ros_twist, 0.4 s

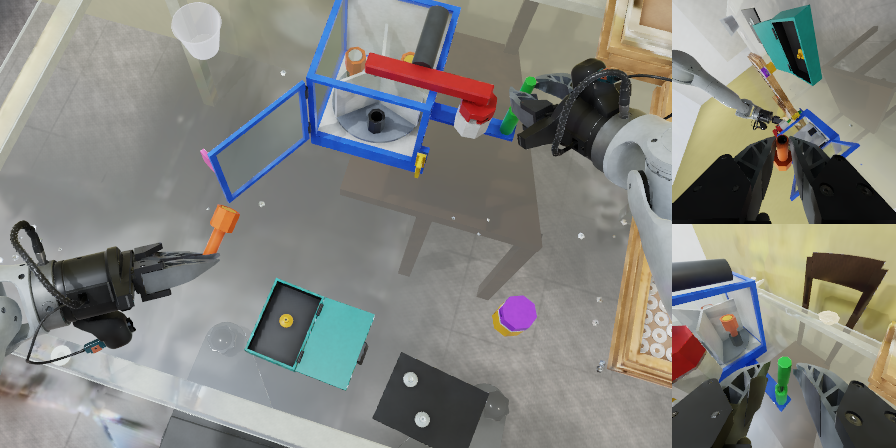R 615 -145 114, 60 60 -53, 71 -70 0, 33. L 284 166 116, 56 -82 -14, 45 44 -78, 14. Camera 123 -42 834, 32 10 -94, 30 -95 0

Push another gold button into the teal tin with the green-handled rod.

right_twist: {linear: {x: 0.000, y: 0.000, z: 0.001}, angular: {x: 0.01, y: 0.00, z: 0.00}}
right_gripper: {position: 0.000}
left_twist: {linear: {x: 0.001, y: -0.031, z: -0.008}, angular: {x: -0.12, y: 0.71, z: 0.16}}
left_gripper: {position: 0.000}
